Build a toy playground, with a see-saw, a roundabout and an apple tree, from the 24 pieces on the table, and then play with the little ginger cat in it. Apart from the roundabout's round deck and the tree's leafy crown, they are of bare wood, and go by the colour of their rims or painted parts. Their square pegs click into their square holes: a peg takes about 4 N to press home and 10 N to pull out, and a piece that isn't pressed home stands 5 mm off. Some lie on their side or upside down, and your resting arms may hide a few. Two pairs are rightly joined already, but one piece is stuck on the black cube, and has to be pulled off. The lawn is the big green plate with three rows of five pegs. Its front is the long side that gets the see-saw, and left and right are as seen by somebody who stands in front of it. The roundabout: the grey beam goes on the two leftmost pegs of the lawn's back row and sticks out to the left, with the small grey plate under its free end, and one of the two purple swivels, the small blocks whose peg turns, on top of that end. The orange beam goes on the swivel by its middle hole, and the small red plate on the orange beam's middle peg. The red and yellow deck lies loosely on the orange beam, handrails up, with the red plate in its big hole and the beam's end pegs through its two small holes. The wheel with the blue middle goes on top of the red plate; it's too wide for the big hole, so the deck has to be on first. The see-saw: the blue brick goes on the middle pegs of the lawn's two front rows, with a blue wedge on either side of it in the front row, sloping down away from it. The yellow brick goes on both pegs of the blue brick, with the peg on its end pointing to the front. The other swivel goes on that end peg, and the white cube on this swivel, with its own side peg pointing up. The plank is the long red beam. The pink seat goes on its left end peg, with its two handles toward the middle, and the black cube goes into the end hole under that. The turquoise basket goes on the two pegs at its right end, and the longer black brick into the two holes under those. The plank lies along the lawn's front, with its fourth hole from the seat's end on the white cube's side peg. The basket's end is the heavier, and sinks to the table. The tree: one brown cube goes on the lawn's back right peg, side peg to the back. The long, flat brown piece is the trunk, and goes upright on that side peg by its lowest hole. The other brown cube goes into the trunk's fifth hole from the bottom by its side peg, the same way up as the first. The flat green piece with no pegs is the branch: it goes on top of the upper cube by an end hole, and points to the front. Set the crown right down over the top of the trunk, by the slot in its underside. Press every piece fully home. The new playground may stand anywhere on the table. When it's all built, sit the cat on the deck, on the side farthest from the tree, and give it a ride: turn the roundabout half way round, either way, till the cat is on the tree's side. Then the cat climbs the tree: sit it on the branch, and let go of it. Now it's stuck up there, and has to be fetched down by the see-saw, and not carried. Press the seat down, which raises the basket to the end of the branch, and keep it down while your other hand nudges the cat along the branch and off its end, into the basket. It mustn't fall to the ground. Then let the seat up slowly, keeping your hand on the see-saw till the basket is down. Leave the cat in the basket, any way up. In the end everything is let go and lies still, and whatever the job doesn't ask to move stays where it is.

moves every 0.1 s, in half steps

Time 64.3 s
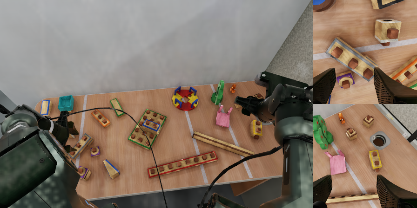C553 R578616327524585547589499454060 L427648318516597519489483598052

L489490491488410483500
L489490493488410483500
L491492493490416483500
L493494493490422485500
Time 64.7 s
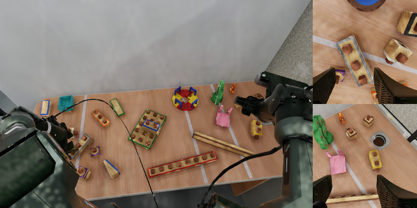C553 R578616327524585547589499454060 L426648316516597519443494582052

L494498495491436487500
L496502498493446489500
L498510500497462492500
L500520504498476496500
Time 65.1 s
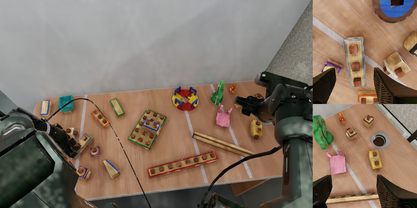C553 R578616327524585547589499454060 L426649316516597519423500564052

L502522504498488498500
L500520504500494500500
L500510502
L502506502
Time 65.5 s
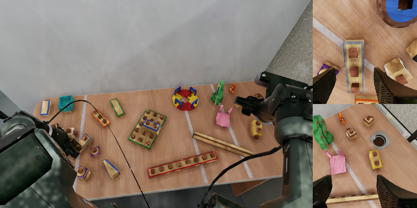C553 R578616327524585547589499454060 L425652316516597519421501561052

hold
hold
L504510500500498500500
L508518501498496502500
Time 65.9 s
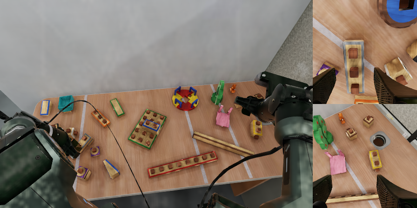C553 R578616327524585547589499454060 L426653316516597520420501560052

L510530503
L507536507
L505536507
L503532508
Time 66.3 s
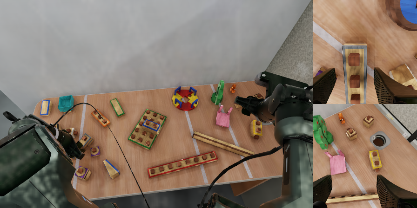C553 R578616327524585547589499454060 L427658317515597519419501559052

L503522506
L502514504
L502506502502502500460
L502502502502502500460
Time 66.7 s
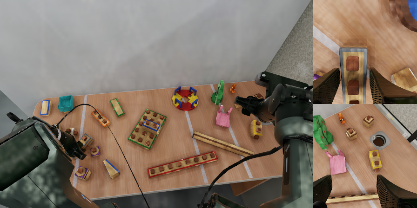C553 R578616327524585547589499454060 L427660317515597519419501559036

L502502502500502500461
L500502500500502500470
L500502500500500500470
L500502500500502500470
hold
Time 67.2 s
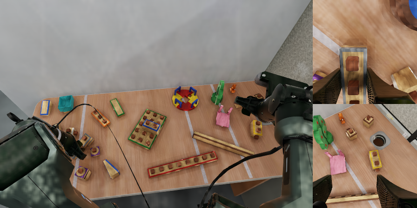C553 R578616327524585547589499454060 L427660317515597519419501559031

hold
L500486500
L502470500
L510452505500514502490
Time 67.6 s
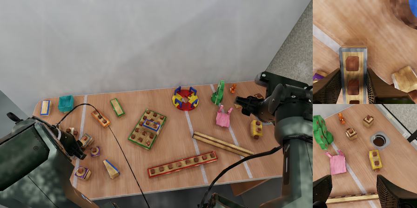C553 R578616327524585547589499454060 L428659317516597519420501560031

L515434512501528506490
L526436517503554512490
L536446518504572515490
L542460519504584517490
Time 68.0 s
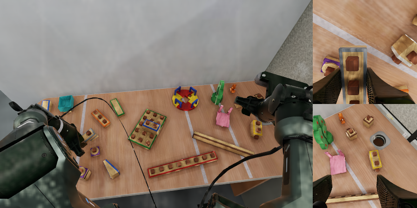C553 R578616327524585547589499454060 L433652320517597516440497580031

L542468519504588517490
L542474517504588519490
L540476516506588519490
L540478516506588517490
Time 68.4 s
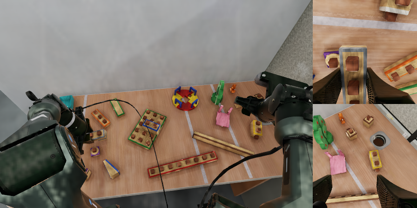C553 R578616327524585547589499454060 L441650323517598510485492599031

L540478516506590517490
L540478516506590517490
L543480515506590517490
L541480514506588515490
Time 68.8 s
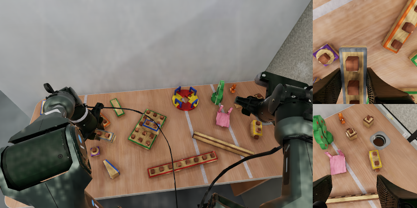C553 R578616327524585547589499454060 L449649326515599505535490593031

L541480513506588515490
L541480513506588515490
L543480511506590515490
L541482509507590513490
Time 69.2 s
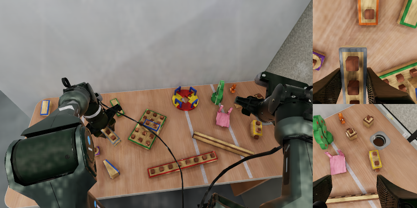C553 R578616327524585547589499454060 L457649327512599501575490565031

L541482509507588513490
L541482509507588513490
L543482509507588513490
L543484509507590513490
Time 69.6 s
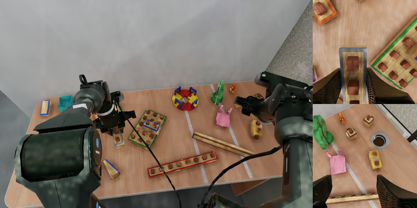C553 R578616327524585547589499454060 L465649328508600499598493521031

L541488509507590513490
L538494506505582513490
L535500508505574511490
L533510508505560509490
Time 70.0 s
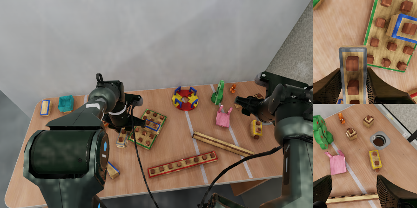C553 R578616327524585547589499454060 L472649328503600498597497476031

L531520507503550506490
L525524507503532506490
L521526506504518504490
L513518505504508502490
